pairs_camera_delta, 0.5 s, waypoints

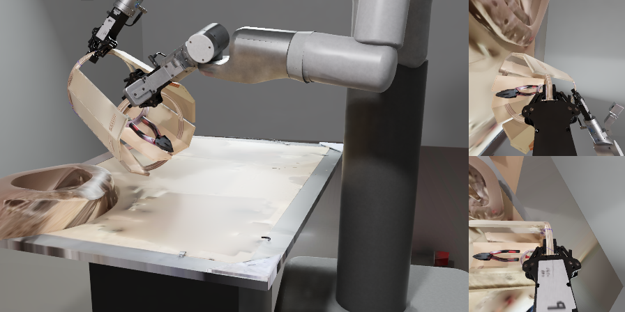R -363 -258 1390, -57 82 9, -61 -49 62, 16. L -232 -128 1220, -72 38 58, -58 -80 -19, 15. Camera 379, 0 -97 -24

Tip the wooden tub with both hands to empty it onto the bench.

R: position x=-3 y=-4 z=-5 rotation rx=-0.6 ry=-0.5 rz=+0.6 grip=-16 | L: position x=+0 y=+2 z=+0 rotation rx=+0.0 ry=+0.3 rz=-0.3 grip=-15
